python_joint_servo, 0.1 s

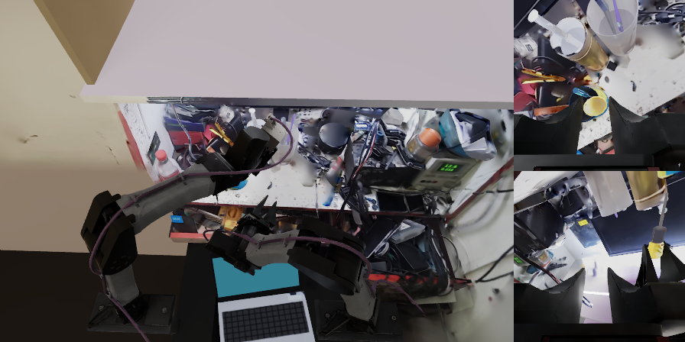R joints 69 115 60 -17 78 -80, 285 -58 275, 93 -30 -19, 36 81 46, 29. L joints -47 107 90 -19 -23 8, 405 -13 350, 79 -28 -54, -51 -79 -34, 33. Camera -97 -42 1051, 54 3 -84, 3 -100 -1
right.servo_j([1.199, 2.012, 1.046, -0.291, 1.368, -1.404])
right.gripper.move(0.029)
left.servo_j([-0.812, 1.866, 1.568, -0.329, -0.397, 0.140])
left.gripper.move(0.033)

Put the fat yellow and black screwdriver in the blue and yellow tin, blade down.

right.servo_j([1.200, 1.907, 0.918, -0.306, 1.389, -1.340])
left.servo_j([-0.753, 1.768, 1.371, -0.120, -0.449, 0.010])
left.gripper.move(0.000)
